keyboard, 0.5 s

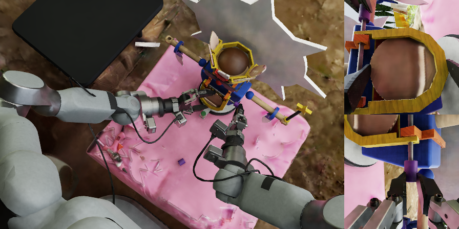R 215 1102 317, 24 47 85, 30 -87 40, 16. L 134 1163 365, 96 17 20, -13 97 -21, 88. Camera 1275, 0 97 26, 100 0 0

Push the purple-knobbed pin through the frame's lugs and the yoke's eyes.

R> f1 x16 L> x41
